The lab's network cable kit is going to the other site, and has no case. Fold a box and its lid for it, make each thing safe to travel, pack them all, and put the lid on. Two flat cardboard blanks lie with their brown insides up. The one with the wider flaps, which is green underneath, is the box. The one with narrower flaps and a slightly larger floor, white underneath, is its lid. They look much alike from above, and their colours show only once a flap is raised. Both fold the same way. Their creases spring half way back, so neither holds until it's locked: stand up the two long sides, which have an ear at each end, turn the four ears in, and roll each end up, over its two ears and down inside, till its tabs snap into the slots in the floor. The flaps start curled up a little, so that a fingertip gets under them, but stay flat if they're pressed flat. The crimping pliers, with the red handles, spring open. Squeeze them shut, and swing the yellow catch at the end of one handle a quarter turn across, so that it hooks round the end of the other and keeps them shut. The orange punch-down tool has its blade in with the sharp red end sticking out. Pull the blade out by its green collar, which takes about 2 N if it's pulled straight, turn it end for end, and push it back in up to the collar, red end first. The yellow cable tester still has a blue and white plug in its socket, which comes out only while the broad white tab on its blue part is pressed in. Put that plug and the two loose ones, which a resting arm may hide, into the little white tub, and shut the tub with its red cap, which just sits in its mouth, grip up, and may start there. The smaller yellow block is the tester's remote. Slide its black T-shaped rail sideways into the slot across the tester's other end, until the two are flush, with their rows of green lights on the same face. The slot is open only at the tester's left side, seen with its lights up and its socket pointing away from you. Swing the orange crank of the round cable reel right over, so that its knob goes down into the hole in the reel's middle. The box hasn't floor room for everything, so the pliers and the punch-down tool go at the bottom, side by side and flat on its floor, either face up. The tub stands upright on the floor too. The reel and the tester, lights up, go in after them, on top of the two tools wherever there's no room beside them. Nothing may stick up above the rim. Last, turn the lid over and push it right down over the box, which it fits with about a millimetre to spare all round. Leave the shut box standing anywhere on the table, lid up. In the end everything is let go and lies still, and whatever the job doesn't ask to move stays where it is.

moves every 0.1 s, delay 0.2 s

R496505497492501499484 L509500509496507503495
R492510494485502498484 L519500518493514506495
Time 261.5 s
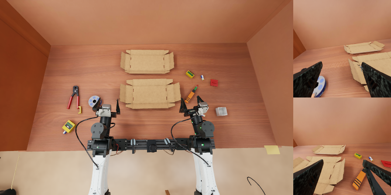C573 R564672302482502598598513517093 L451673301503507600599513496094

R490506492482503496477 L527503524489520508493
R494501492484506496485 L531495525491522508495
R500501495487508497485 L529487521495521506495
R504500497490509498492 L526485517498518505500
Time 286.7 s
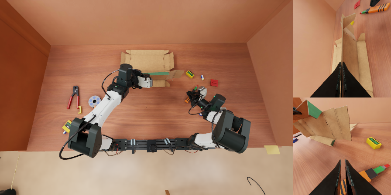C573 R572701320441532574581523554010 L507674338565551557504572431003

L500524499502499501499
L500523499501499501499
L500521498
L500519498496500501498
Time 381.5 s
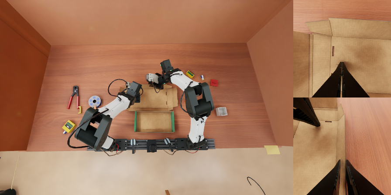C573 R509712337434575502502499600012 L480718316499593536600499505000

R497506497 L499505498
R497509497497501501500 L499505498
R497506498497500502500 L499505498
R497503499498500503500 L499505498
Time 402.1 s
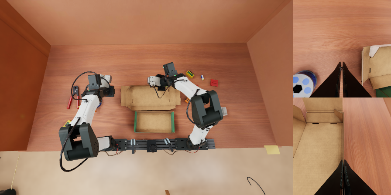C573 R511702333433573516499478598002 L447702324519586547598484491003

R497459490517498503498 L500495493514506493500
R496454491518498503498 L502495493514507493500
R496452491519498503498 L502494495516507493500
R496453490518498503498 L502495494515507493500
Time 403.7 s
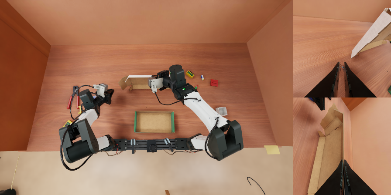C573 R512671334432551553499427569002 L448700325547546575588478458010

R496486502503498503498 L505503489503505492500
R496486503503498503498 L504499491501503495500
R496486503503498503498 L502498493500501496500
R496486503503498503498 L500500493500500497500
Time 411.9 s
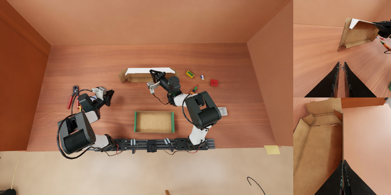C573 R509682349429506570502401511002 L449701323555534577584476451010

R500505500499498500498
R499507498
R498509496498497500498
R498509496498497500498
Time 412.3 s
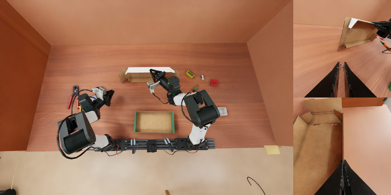C573 R509682350429505571502400509002 L449701323555534577584476451010

R498509496497498500498
R498509497497498500498
R498509497497498500498
R498508497498498500498
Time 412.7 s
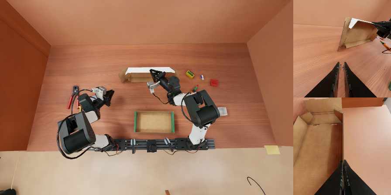C573 R509682350429505571502400509002 L449701323555534577584476451010

R498508497498498500498
R498509497497498500498
R499509498497498500498
R499509498497498500498
R498508497498498500498
R498508497498498500498
R498509497497498500498
R498509497497498500498
R498509497497498500498
R498508497498498500498 L502497513499503500500
R498508497498498500498 L503494526499506499500
R498508498497498500498 L503491538501508499500
R498508498497498500498 L506492542501510499500
R498508498498498500498 L509498541497512497500
R498508497498498500498 L509500544497513496500
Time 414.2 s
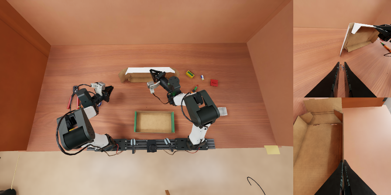C573 R509682350429505571502400509002 L448698330558533575582476448010

R498508497498498500498 L509500543498513497500
R498508498497498500498 L512501542498512496500
R498508498497498500498 L516501542498510496500
R498508498498498500498 L515502532498508497500
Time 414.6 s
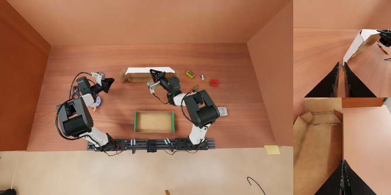C573 R509682350429505571502400508002 L449697345567534566574469440010

R498508497498498500498 L515507514497504498500
R498508497497498500498 L514511501496501499500
R498508498497498500498 L523508499498500500500
R498507498498498500498 L532506497498498500500
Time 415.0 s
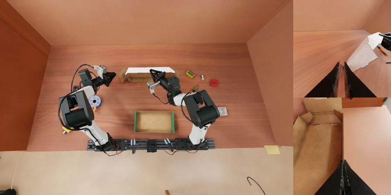C573 R509682350429505570502400508002 L452696352571532563571468437010

R498508497498498500498 L534504493498496500507
R498508497498498500498 L530501490498494501507
R498508498497498500498 L525499488498491501511
R498508498497498500498 L525501487498490502508
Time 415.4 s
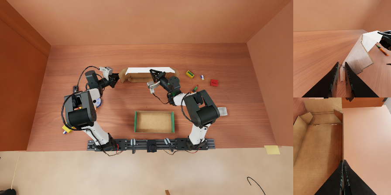C573 R509682350429505570502400508002 L461698350570532564572471437017

R498508498498498500498 L527502490498490502511
R498508497498498500498 L528502494499490502508
R498508497497498500498 L530501498499490502508
R498508498497498500498 L529500501499489502500
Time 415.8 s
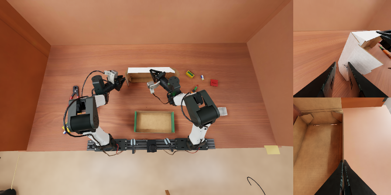C573 R509682350429505570502400508002 L468697346563533570577474442029

R498507498498498500498 L524499504500488502500
R498507497498498500498 L522498507501487503500
R498508497497497500498 L513497511502481505500
R497508497497497500498 L506495513504476507500
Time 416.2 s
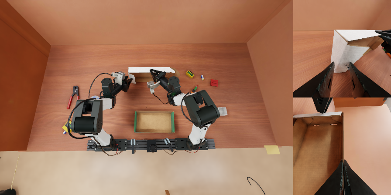C573 R509682350430505571502400508002 L477698345557534575582476449035

R496507496497496500498 L504496511504477507500
R495507495497496500498 L502497510503480506500
R494507495497495500498 L502495513504482505500
R494507495497495500498 L502493516505482504500
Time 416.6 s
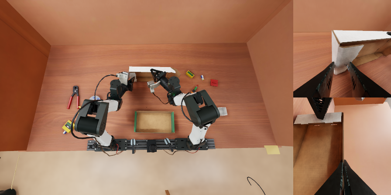C573 R510682351432505573502400508002 L479698348538536585593484466035

R494507495497495500498 L500492519506479505491
R494507494497495500498 L498491522507476506491
R494507494497495500498 L497491524507477505489
R494507494498494500498 L496491524506480504493
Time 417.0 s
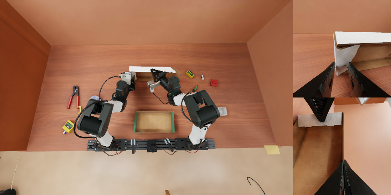C573 R511682351432505574502400508002 L478698351517535592599493485028

R493507493497493500498 L494492522505484503492
R491508491497492500498 L495492520505487502495
R490507491497491500498 L494495515503490501500
R490507490497491500498 L494498511502492501500
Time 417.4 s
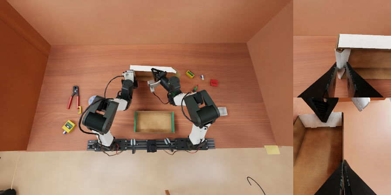C573 R512682352434505575502400508002 L478698354504533594600497496019

R489507490497491501498 L495501509501494500500
R489507490497491501498 L494503508501495500500
R490507490497491500498 L493506506500495500500
R490507490497491500498 L492508505499495501500
R489507490497491500498 L492508505499495501500
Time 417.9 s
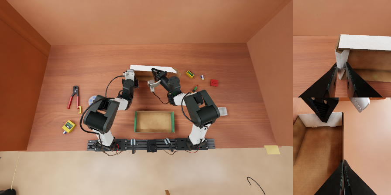C573 R512682352435505576502400508002 L478698354502533594600498498018

R489507490497491501498 L492508505499495501500
R490507490497491501498 L492508505499495501500
R490507490497491500498 L492508505499495501500
R490507490497491500498 L492508505499495501500
R490507490497491501498 L492507505499495501500
R490507490497491501498 L493506504499496501500
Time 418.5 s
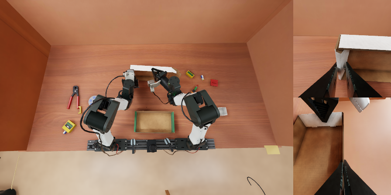C573 R512682352435505576502400508002 L478698355502532595600498499018

R490507490497491501498 L493506503499496501500
R489507490497491501498 L493506503499496501500
R489507490497491501498 L493506503499496501500
R490507490497491501498 L493506503499496501500
R490507490497491501498 L493506503499496501500
R490507490497491501498 L493506503498496501500
R490507490497491501498 L493506503498496501500
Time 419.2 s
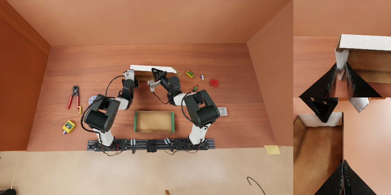C573 R512682352435505576502400508002 L478698355502532595600498499018

R490507490497491501498 L493505503499496501500
R489507490497491501498 L493505503499496501500
R489507490497491501498 L491502504499496501482
R490507490497491501498 L490499506500496501482
R490507490497491501498 L491499506500496500492
R489507490497491501498 L491499505500496499492
R497495497500496501498 L491502504499496499492
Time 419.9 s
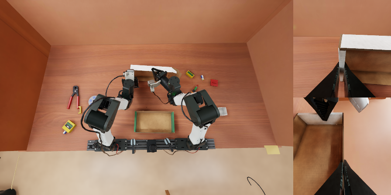C573 R512682352435505576502400508002 L477698355501532595600499499009

R502486502503499501498 L491505503499496499492
R504481505504501502498 L491506502499496499492
R508477508506505502498 L491506502498496499493
R511473512507508501498 L491506502498496499492
R512473513507508501498 L491506502499496499492
R512472512507508502498 L491506502499496499492
R511472512508508502498 L491506502498496499492
R510477511506508501498 L491506502498496499492
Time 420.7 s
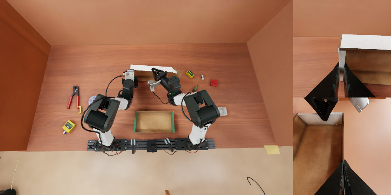C573 R512682352435505576502400508002 L477698355502532595600499498009

R510482509505507501498 L491506502498496499492
R509484509504507500498 L491506502499495499492
R508487508503507500498 L491506502499495499492
R508489507503507500498 L491506502498495499492
R507491506503506500498 L491506502498495499492
R507494505502506500498 L490506502499495499492
R507495505502506500498 L491506502499495499492
R508495505501506499498 L491506502498495499492
R508496505501506499498 L490506502498495499492
R508494506502506500498 L491506502499495499492
R508494505502506500498 L491506502499495499492
R508494505502506500498 L491506502498495499492
R507495505501506499498 L490506502498495499492
R507495505501506499498 L491506502499495499492
R508494506502506500498 L491506502498495499492
R509494506502506500498 L491506502498495499492
R508494506502506500498 L490506502499495499492
R507495505501506499498 L491506502498495499492
R507495505501506499498 L491506502498495499492
R508494506502506500498 L490506502499495499492
R508494506502506500514 L491506502499495499492
R508494506502506500509 L491506502498495499492
R507494505502505499505 L491506501498495499492
R504490505504504499500 L491505502498495499492
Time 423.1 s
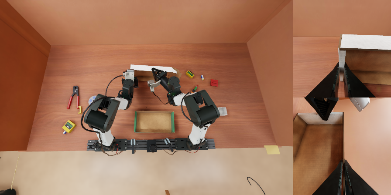C573 R513683352437506577502401510013 L477698355502532595600499498009

R504491505504503499500 L491506502498495499492
R504491505504503499500 L491505501498495499492
R504491505504503499500 L491506501498495499492
R504491505504503498510 L491506501498495499492
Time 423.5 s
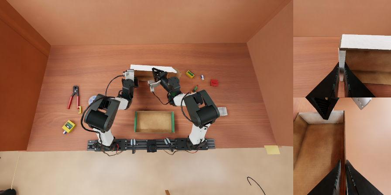C573 R513683352437506578503401510012 L477698355502532595600499498009

R504491505504503498510 L491506501498495499492
R503489505505503499506 L491506501498495499492
R502487505506502499500 L491506501498495499492
R502487504506502499500 L491505501499496499492
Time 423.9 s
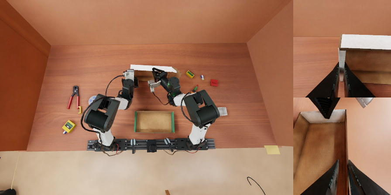C573 R513684353438508578502401512021 L477698355502532595600499498009

R501487504506501499500 L492505501499496499492
R510484495506501499500 L492505501499496499492
R519481487506501499500 L492505501499496499492
R527477480507500499500 L492505500499496499492
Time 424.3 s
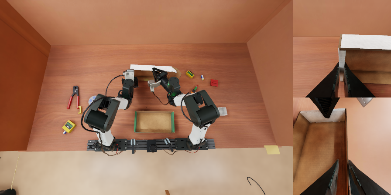C573 R514684352439507579503401511022 L477698356501532595600499499009

R530475479508500499500 L493505500499497500492
R532472480506500500500 L493505500499497500492
R534468481506500501500 L494505500
R532453483509499504500 L503505498
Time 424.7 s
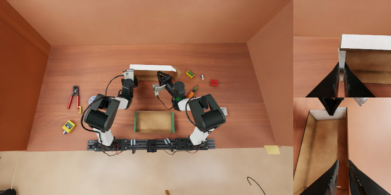C573 R523687345442512581502401516022 L475698356499532595600498502009

R518453490511497503500 L507505498498503502492
R507460492509498504500 L507505498498504502492
R501466492507500504500 L508505498498504502492
R504467491505504505500 L508505497498505503492
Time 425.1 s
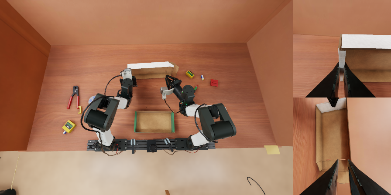C573 R534685339446515583505402521022 L473698356495531595600496507009

R506465493505506506500 L508505497498505503492
R508466493503510508500 L508505497498505503492
R506469490500513510500 L508505497498505503493
R504470491499514511495 L514491497494507502493
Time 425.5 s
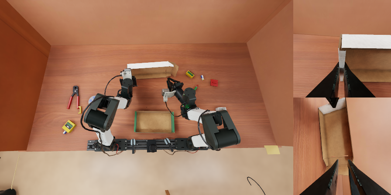C573 R537686335450519584511405528022 L473698356495531595600496507009

R505469494500514511495 L519477496489508501493
R505468498503513510500 L520469495491509499493
R504469497502514511500 L522472488490509497493
R503471496499515512500 L524475483488510496493
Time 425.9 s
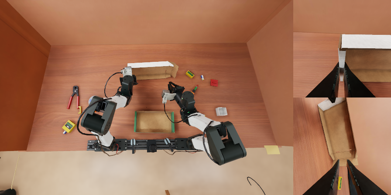C573 R539687329460528587523411539018 L472698356494542590600499507009

R501464498499516514500 L522477478486509496493
R500455502502517517500 L521480476486508496493
R500453504502518518495 L521483475486508496493
R499453504502519518495 L521484475486508495493
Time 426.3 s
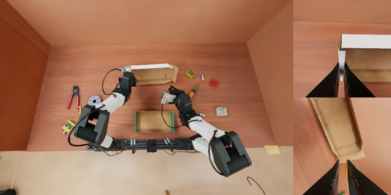C573 R542691323474542587538421549018 L472698347494566575600500508009

R499456502501519518500 L521485474485508495493
R498458501501519519500 L521486474485508495493
R497457504504516518500 L520488480488508495493
R495456507506513516500 L519490487491507495492
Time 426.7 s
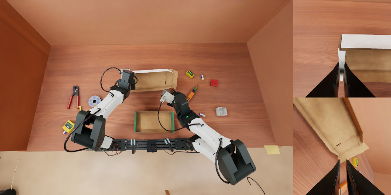C573 R544693318488554584555434551013 L472700336494583556600501509009

R493457508506510515500 L518493491492506495493
R491458508506508514500 L517497491491506495492
R491460506504510515495 L515501491487505495492
R490463503501512517495 L513503490483505495492
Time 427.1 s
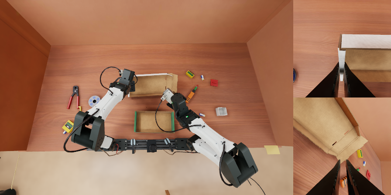C573 R546693316495559580566442547013 L472700331494589544600502509009

R489464504502512517500 L513502495485505495493
R488465507504510516500 L514501499489505494492
R487468508504509514500 L515500500491506494492
R487472508503507513500 L514500500491506495492
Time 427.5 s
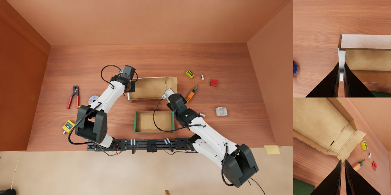C573 R547694312501568573576452543008 L472703327494597525600503509009

R486472509503506513500 L514500501491506495492
R485472508502506513500 L513501502491506495492
R483472508502505514500 L513501502491507494492
R481472508502504515500 L513501502491507494492
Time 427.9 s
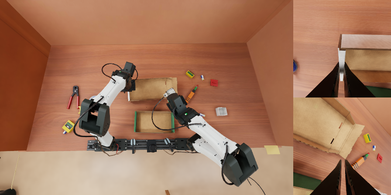C573 R549696308507575565585461536008 L472705326495599511599504510009

R482473507502504515500 L513502502491507494493
R483473508502505515500 L513503502491506494492
R485474509502506515500 L513503502491506494492
R486474509502506515500 L513503502490506494493
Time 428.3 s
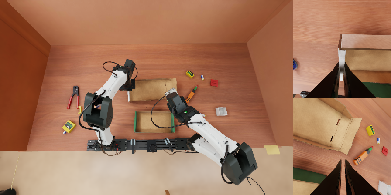C573 R549697306508580559589468531008 L472707325496600500599504509009

R486476506499509516500 L513506501486506494492
R488478504497512518500 L513510500483505494492
R488479504496514520500 L513515501487505494493
R486479504497513520500 L513515502494505493492
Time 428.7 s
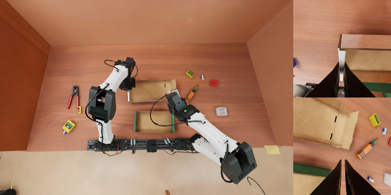C573 R550698301509587548595478522008 L472710324496598480599506508009

R484478508500509518500 L512509502498505494493
R483478509501508516491 L511503502500504495493
R485478510501507515491 L510501503501504496493
R485478510501507515500 L510501502501504496493
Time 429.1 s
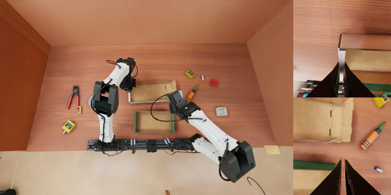C573 R551700297508592538599488509004 L473714324498596473600504508009

R486478511502505514500 L510501502501504496493
R486479512505501511500 L510501502501504496493
R486481513507497508500 L510501502501504496493
R487481514508496507500 L510501502501504496493
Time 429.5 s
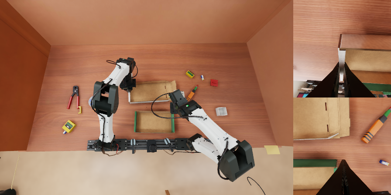C573 R551700295506595530600494499000 L473714324498596473600504508009

R488481514508496506500 L509501502501504496493
R488481514508495506500 L508501501500503497493
R487480514508495506500 L506501501500502497493
R487480514508495506500 L506501501
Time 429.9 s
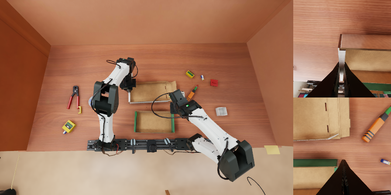C573 R551700295505595529600495498000 L473714324499596473600503506009

R487481514508495506500 L505501501
R488481514508495506500 L505501501
R488481514508496506500 L505501501
R488481514508495506500 L505501501
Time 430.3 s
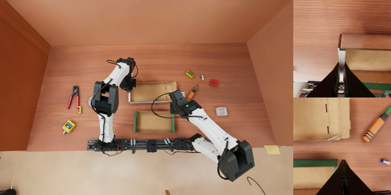C573 R551700295505595529600495498000 L473714324499596473600502505009

R488480514508495506500 L506501501
R488481514508495506500 L505501501
R487480514508495506500 L505501501
R487481514508495506500 L505500501
R488481514508495506500 L505500501
R488480514508495506500 L504501501
R488480514508495506500 L504500501
R487481514508495506500 L504500501
R487481514508495506500 L504500501
R487480514508495506500 L504500501
R488481514508495506500 L504501501
R488481514508495506500 L504500501
R488481514508495506500 L503500500
R487480514508495506500 L503500500
R487481514508495506500 L503500500
R488481514508495506500 L503500500
R489481514508496506500 L503500500
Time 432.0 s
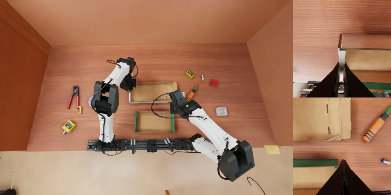C573 R551700294505595529600495498000 L474714324500596472600501505009

R489481514508496506500 L503500500
R489482513508496505500 L503500500
R489482513507495505500 L502500500
R490482513507496505500 L502500500
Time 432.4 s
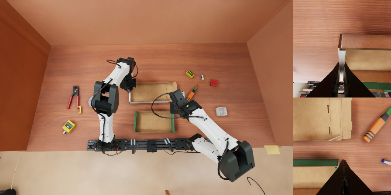C573 R551700295504595530600496498000 L474714324500596472600501505009

R490482514507496505500
R490482514508496505500
R490482514508495505500
R490482513507495505500
R490482513507496505500
R490482513507496505500
R490482513507496505500
R500500500500500500500
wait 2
R497495505503499501500
R494489510505497503500
R489480516509495505500
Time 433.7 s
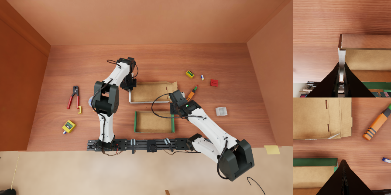C573 R551702293505596527600495497000 L474714324501596472600501505009

R487475519511494506500
R487476518510494506500
R488478517509495505500
R489481515508496505500
R489481514507496505500
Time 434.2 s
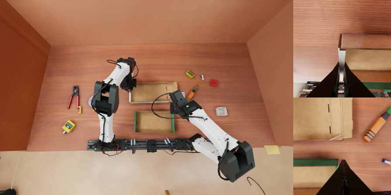C573 R551700294504595530600496498000 L474714324501596472600501505009

R490482514507496504500
R490482514507496504500
R490482513507496504500
R490482513507496504500
R490482514507496504500
R490482514507496504500
R490482514507496504500
R491482513507496504500
R491483513507496504500
R492486510506497504500
R493488509505497503500
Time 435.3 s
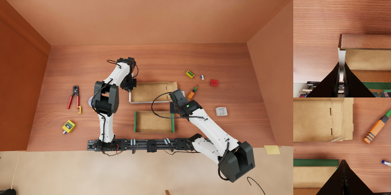C573 R550699296503595531600497499000 L474714324501596472600501505009

R493488508504497503500
R493488508504497503500
R493489508504497503500
R493489507504497503500
R493489507504497503500
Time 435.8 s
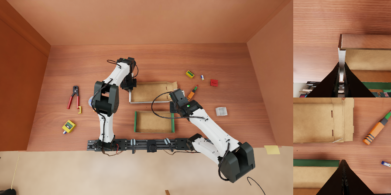C573 R550698296502595532600498500000 L474714324501596472600501505009

R494490507504497503500
R494490507504498503500
R493489507504497503500
R493490507504498503500
R494489507504498503500
R494490507504498503500
R494490508504498503500
R494490507504497503500
R494489507504497503500
R493490507504498503500
R493489507504498503500
R494490507504498503500
R494489508504498503500
R494490507504498503500
R494490507504498503500
R494490507504498503500
R494490507504498503500
R494490507504497503500
R494489507504498503500
R494490507504498503500
R495491506503498503500
R495492506503498502500
R495492506503498502500
